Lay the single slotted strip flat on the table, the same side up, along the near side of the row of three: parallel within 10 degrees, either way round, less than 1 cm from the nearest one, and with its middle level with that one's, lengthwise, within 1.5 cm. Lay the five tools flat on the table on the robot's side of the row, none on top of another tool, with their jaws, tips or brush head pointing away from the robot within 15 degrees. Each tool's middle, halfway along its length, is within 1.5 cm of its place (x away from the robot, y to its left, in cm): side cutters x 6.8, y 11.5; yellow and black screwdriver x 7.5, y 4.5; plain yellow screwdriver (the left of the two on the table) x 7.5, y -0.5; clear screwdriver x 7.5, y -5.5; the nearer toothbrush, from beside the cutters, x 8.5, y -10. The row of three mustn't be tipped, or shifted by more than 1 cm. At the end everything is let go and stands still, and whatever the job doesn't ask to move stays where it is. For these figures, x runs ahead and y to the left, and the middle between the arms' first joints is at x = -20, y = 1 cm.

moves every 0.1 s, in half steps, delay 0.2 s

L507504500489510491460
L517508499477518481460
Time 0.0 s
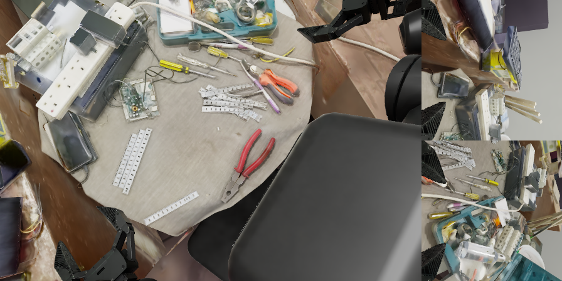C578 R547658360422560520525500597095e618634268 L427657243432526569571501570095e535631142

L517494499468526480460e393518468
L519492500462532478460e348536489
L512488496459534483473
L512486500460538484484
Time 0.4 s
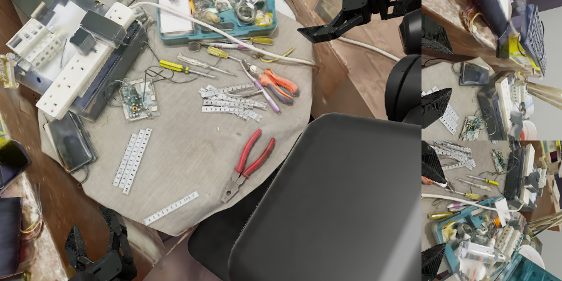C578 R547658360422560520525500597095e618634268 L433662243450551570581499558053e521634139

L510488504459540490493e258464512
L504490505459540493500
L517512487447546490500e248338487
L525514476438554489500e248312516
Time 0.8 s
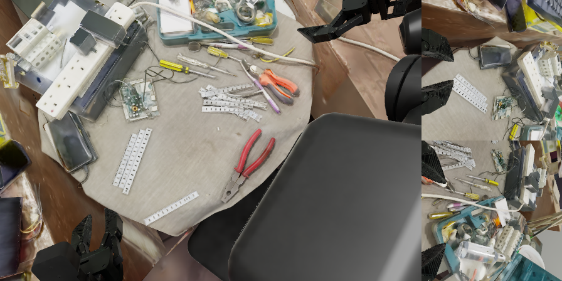C578 R547658360422560520525500597095e618634268 L439663244475572564593501536033e485636144

L518516464434558496500e277304546
L505520458437556503500e326324572
L511524464444558507500e372346587
L519528470447562509500e397362598
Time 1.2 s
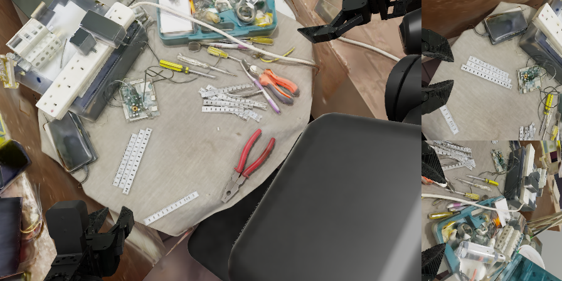C578 R547658360422560520525500597095e618634268 L447666245498589546600501503032e452615148

L518532471453568515500e420382603
L522534473456574517500e440404606
L530534479465576518500e457418594
L534530484476570516500e471426579
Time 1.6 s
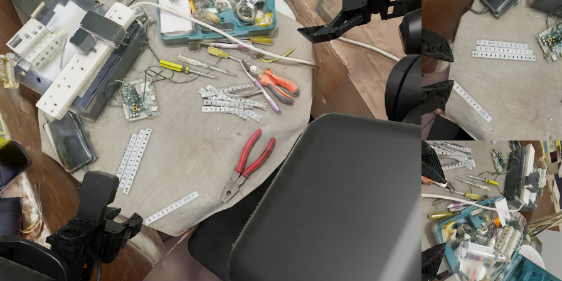C578 R547658360422560520525500597095e618634268 L452672243506598520594501467032e436596162

L535532486484564511500
L531534489489562510500
L527528487492550505500
L521522485493536503500
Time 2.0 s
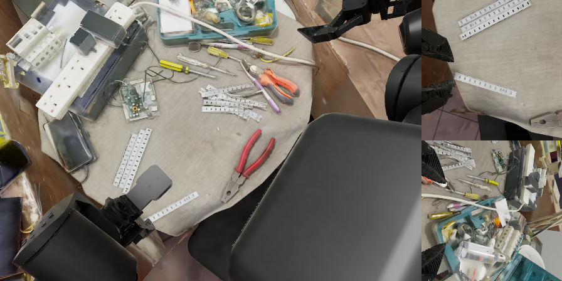C578 R547658360422560520525500597095e618634268 L459679241502600503567501426032e430583178

L507512493496518502500
L506504494497506501500
hold
hold
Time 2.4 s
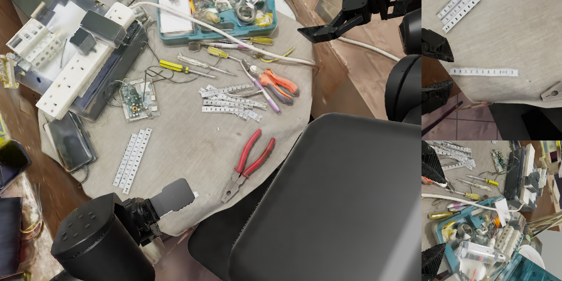C578 R547658360422560520525500597095e618634268 L463682240500600500549500413032e429577184

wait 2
L528504515
L556508528
L565534532501504498500
L557558529
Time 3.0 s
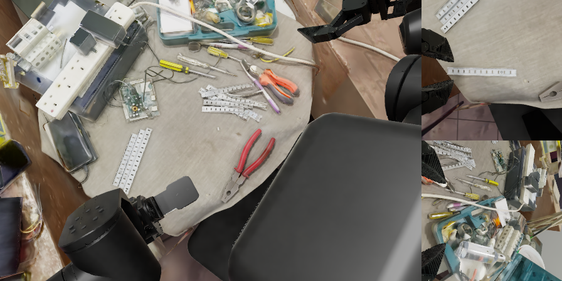C578 R547658360422560520525500597095e618634268 L465683241499600499550500413032e429580187

L534562510
L514556500e507520519
L500532496e502500508
L495510497
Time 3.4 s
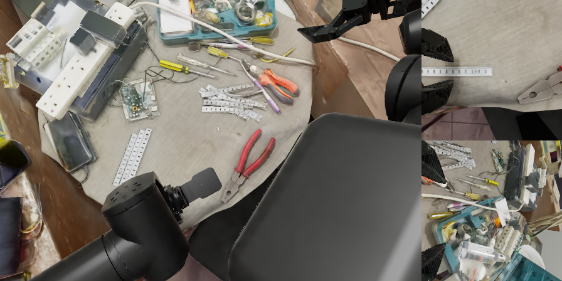C578 R547658360422560520525500597095e618634268 L475692246500600501548501412032e431591197

hold
hold
hold
L497500501500500500468
L498500499500500500468
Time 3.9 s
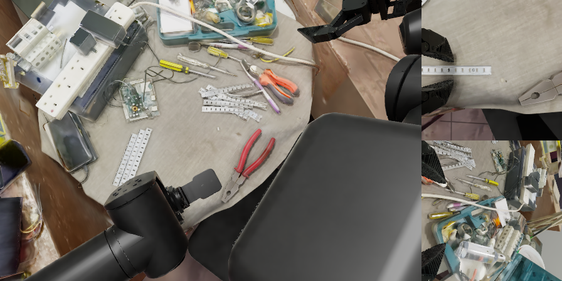C578 R547658360422560520525500597095e618634268 L475695246500600500548500412032e432592199

L497502501500500500478
L498502499500500500486
L498502499500500500486
L498502499500500500486
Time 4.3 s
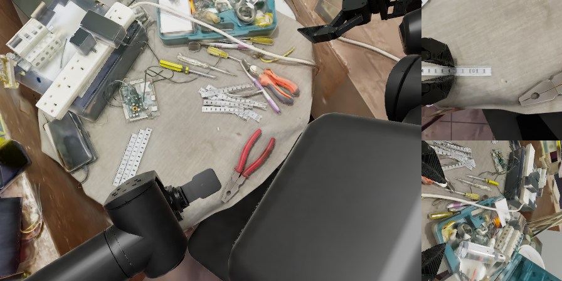C578 R547658360422560520525500597095e618634268 L474695246500600500548500412015e431591199

L498480499
L498458499
L501466503
L500486504
hold
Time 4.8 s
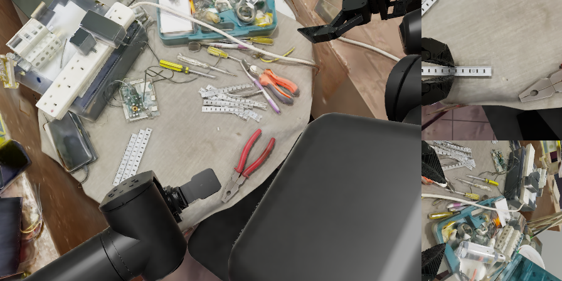C578 R547658360422560520525500597095e618634268 L474691246500600500548500412015e431589198

hold
hold
hold
hold
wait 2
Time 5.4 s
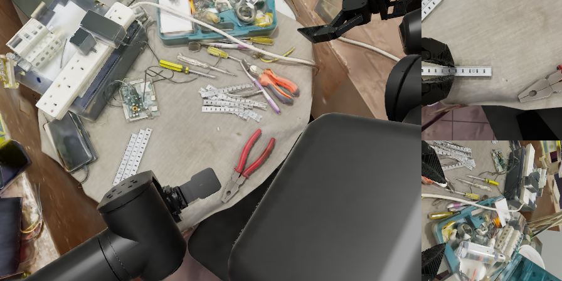C578 R547658360422560520525500597095e618634268 L474690246500600500548500412015e431589198

hold
L487500525500482500490
L471498550500464500490
L460498574503452499490
L460498579501448498490
L458500582501444498490e515506555
L447496587502444501490
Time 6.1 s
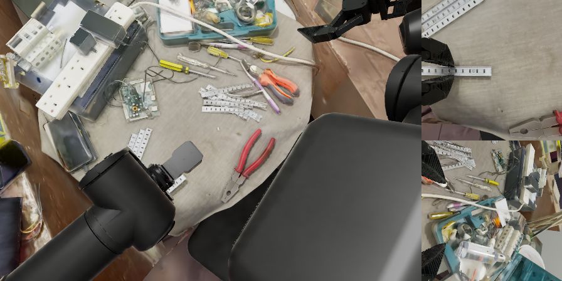C578 R547658360422560520525500597095e618634268 L468689255500600499569500428015e433596201

L444498585502446501490
L451504578502446501490
L470522547500466500490
L486538522498484499490e506494520
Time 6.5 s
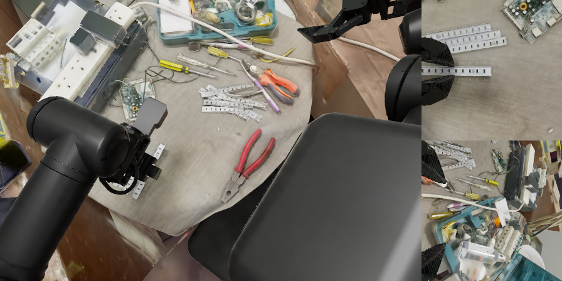C578 R547658360422560520525500597095e618634268 L458688272500600500591500460015e436597211

L501528503e501488510
L492510495
L494500501
hold
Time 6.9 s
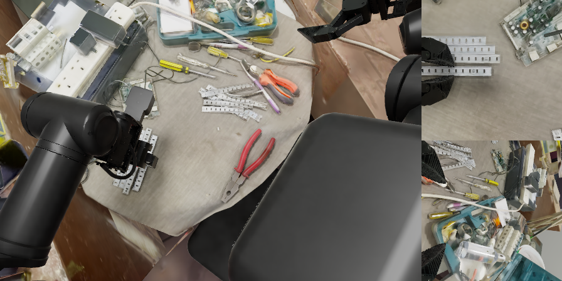C578 R547658360422560520525500597095e618634268 L456693276501600500596499471015e438597216

hold
hold
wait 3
R500500500500500500460 L500502500500500500514
R500500500500500500460 L500502500500500500507
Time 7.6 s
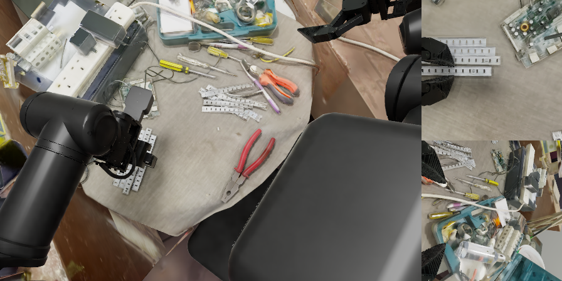C578 R547658360422560520525500597095e618634268 L455693276500600500596500471015e438597216

R500500500500500500460 L501500498500500500505
R500500500500500500460
R500500500500500500460
R500500500500500500470
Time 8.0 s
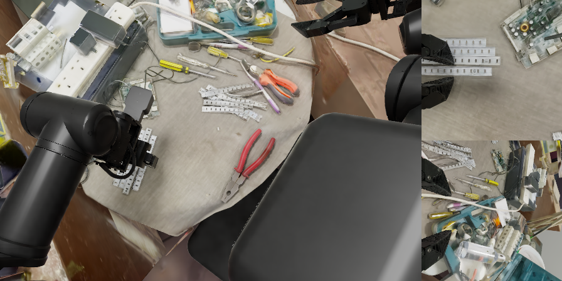C578 R547658360422560520525500597055e618634268 L455693276500600500596500471022e438597216

R500500500500500500483
R500500500500500500494
hold
hold
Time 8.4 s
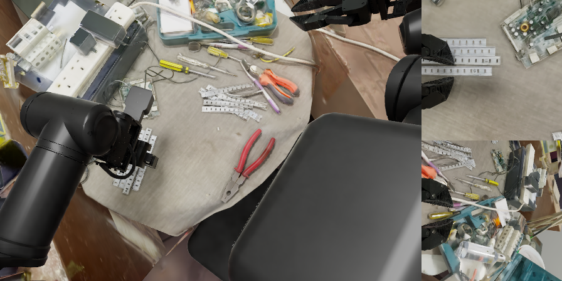C578 R547658360422560520525500597021e618634269 L455693276500600500596500471022e438597216

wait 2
R477506492492492490500 L500476500
R453512484483486482500 L500452500
R434508482482482477500 L492420502507500500500
R431508482483482475500e511474632 L486400496510498499500e472424466
R429506481484484476500 L475394487517496499500e464414434
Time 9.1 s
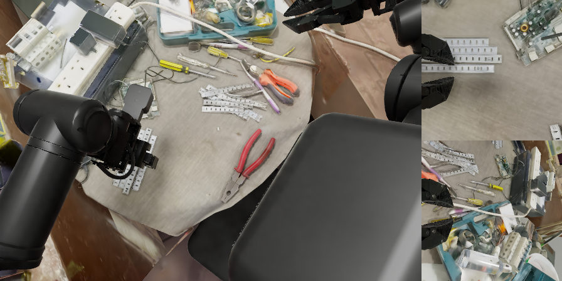C578 R542661358427568510521507598021e620633279 L456687275501600500596499471022e437594214

R431510482484488476500 L462394478522494499500
R430510484489490476500 L460402458527488495500
R432510488491492477500 L461406454532482494500
R433512486492488483500 L455422436536474495500e502470317
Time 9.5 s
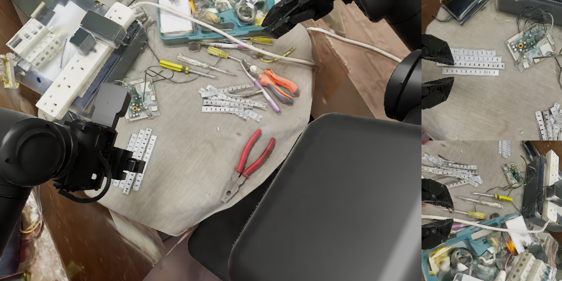C578 R529664354441580495516518597021e618628304 L452666271504599512597499474022e431582199

R457502497497496486500 L474458460523482498500e507474384
R462504497497504479500e481386616 L470466450522480499500
R452504493498508470500e450372632 L466460434532472499500
R434506484496508465500e409378636 L449456413538462500500
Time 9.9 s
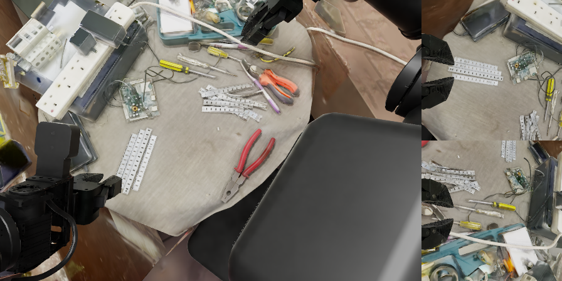C578 R519668350450585486511522597021e610622322 L445653261504594533599500489022e432577168

R425504483500508460500e373394630 L456462413537462502500
R421502490503512454500e345410617 L454466412536462504500
R419500501509512452500e331418599 L459468412535464505500
R419500508515514450500e319424580 L460470410532462509500
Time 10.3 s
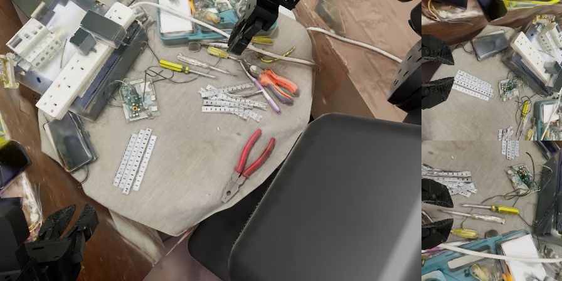C578 R509674345460590483514524596021e601612335 L435644245491582557599500515022e451577134

R418504517520512449500e315430560 L471478427526470507500
R417508519525510449500e312438539 L480486445520478506500e609474463
R421510516526506455500e325446519 L491494473511488502500e555478485
R427508511525502464500e345454501 L503508488
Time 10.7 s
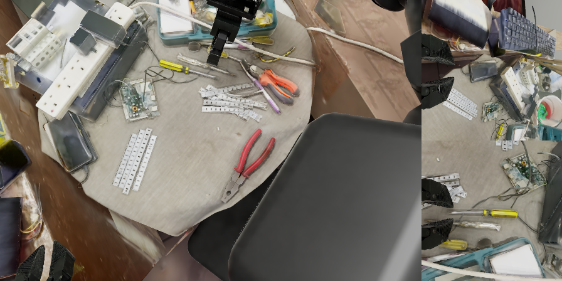C578 R498678341481597487523517596021e578605345 L426637230471566570593501538022e481575114

R454496506517498485500
R481494504507498497500
R498498503
hold
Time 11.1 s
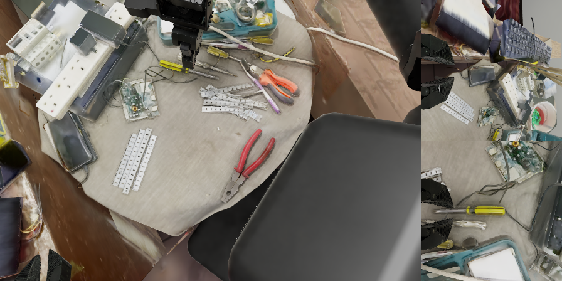C578 R487680342500600500527500596021e555599347 L426637227469564570591500541022e487572112

hold
hold
R496520495
R495542490
R497560486
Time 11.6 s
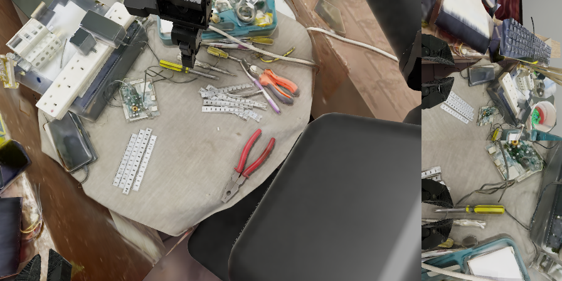C578 R487680342500600501527499596021e554599347 L426637228469564570591500541022e487572112

R499566487
R502554489e494510494
R503540492e496500500
R502516504
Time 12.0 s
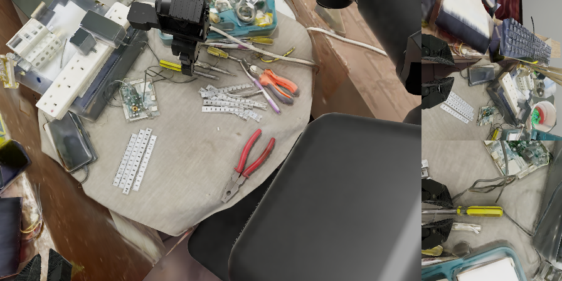C578 R486691341500600500527500596021e553604344 L426637228469564570591500541022e487572112

hold
hold
hold
R498500499500498500480
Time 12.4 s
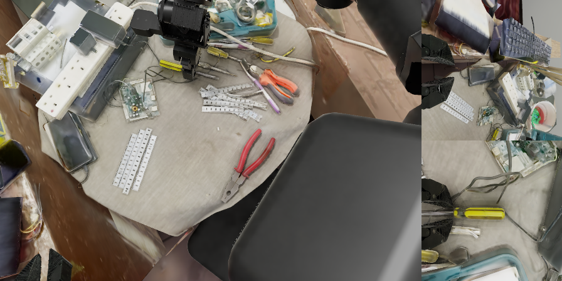C578 R486695340500600500526500596021e552604344 L426637228469564570591500541022e487572112

R500500500500498500480
R500500500500500500487
hold
hold
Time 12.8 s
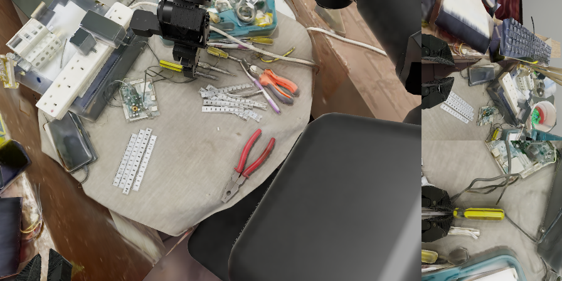C578 R486695340500600500526500597006e552604344 L426637228469564570591500541022e487572112

hold
R507492500
R513482499
R515474498
R518470497
R510480499
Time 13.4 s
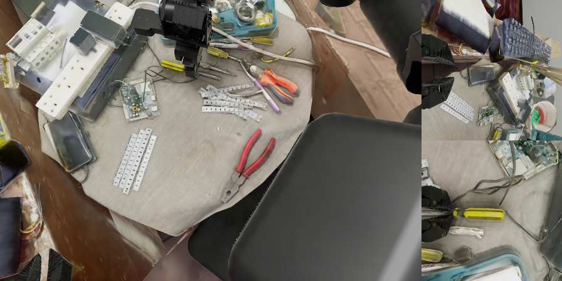C578 R488692340500600500526500597006e554603345 L426637228469564570591500541022e487572112

R503492502e506484506
Re500488504
R500496504
hold
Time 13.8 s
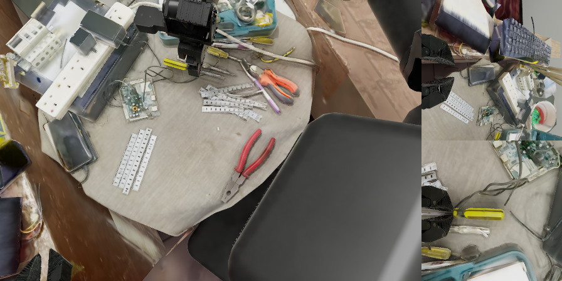C578 R490690339500600500526500597006e557601347 L426637228469564570591500541022e487572112

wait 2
R521484490500494500496
R543470477500488500496
R533472452500456500496
R513482428500428500496
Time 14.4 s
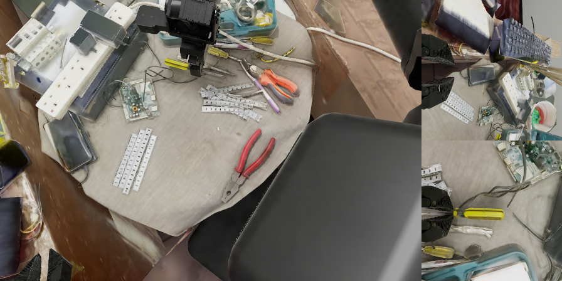C578 R492687338500600500523500597006e558600347 L426637228469564570591500541022e487572112

R480488412499418502496
R470494412499416502496e432472492
R466492415499416502496
R469490419502408501496
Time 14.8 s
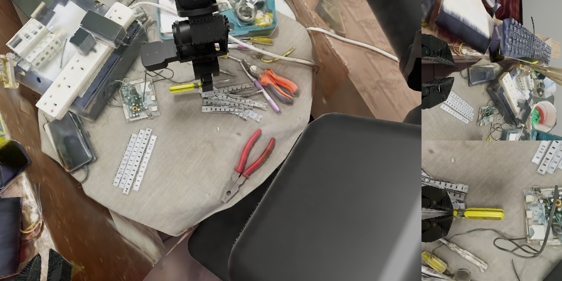C578 R495685324501600500475500597006e554599347 L426637228469564570591500541022e487572112

R469490411502402501496e430424491
R471492401500394500496e423404484
R476490404503390499496e421396476
R481492417506398499496e424406466
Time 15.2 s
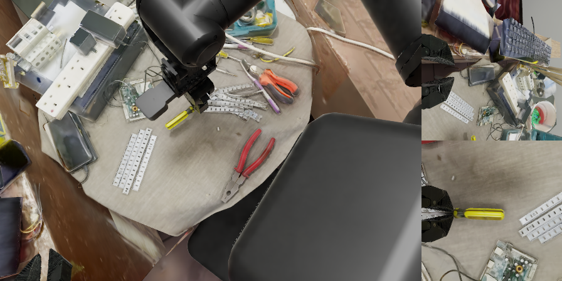C578 R488685309499600498429501570006e542589345 L426637228469564570591500541022e487572112

R483496430506410499496
R479498432504416500496
R480498431504416500496
R480500431503416499496
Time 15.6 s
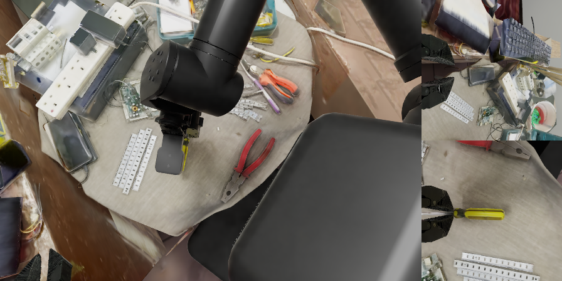C578 R483684290500600498400500507006e528573339 L426637228469564570591500541022e487572112

R477500431503416499496e457488459
R476502433504418500496e461506464
R482528432501426498496
R484552435501432498496
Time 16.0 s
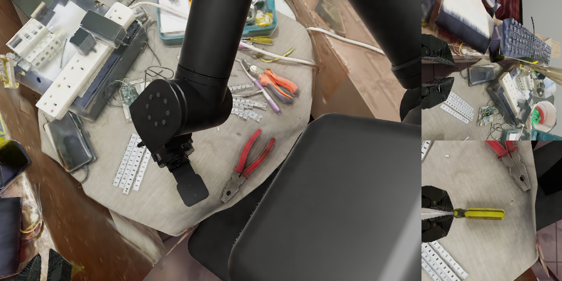C578 R478683275499600500416499446006e518567330 L426637228469564570591500541022e487572112

R494558465501462498496e478564479
R501554487501490498496e500576504
R509536494
R509514494
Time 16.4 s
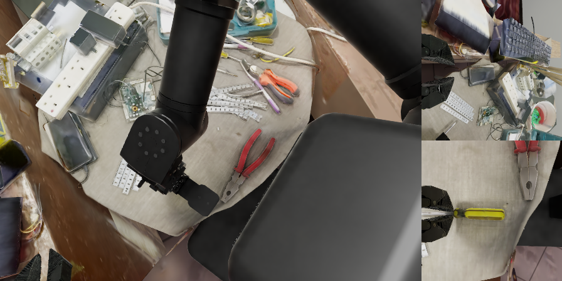C578 R474692266499600501442500419006e511573323 L426637228469564570591500541022e487572112

hold
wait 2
R501502498498500499518
R501502498498500499518
R502502501500500500515
